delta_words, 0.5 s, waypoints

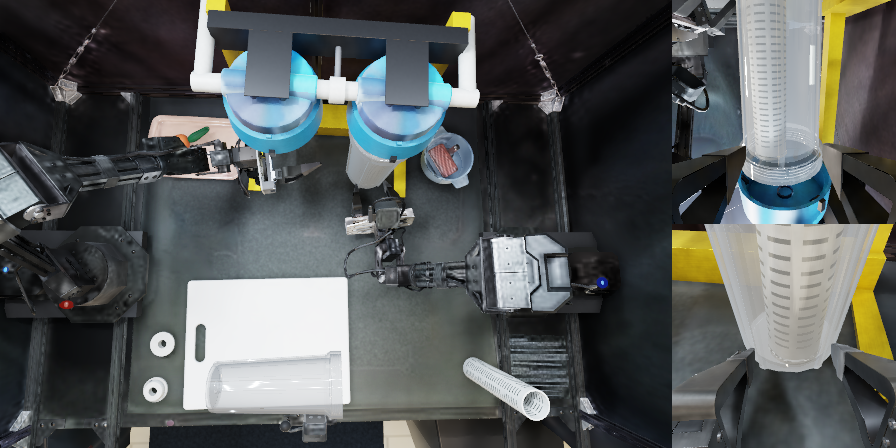R 126 828 208, -14 31 94, 99 -1 16, 61. L -8 674 242, 99 0 13, -13 -1 99, 60. Camera 856, 5 99 14, 100 -5 0

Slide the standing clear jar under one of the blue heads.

R right 2 up 3 away 6 cw 1 L right 0 tipaway 0 open 1
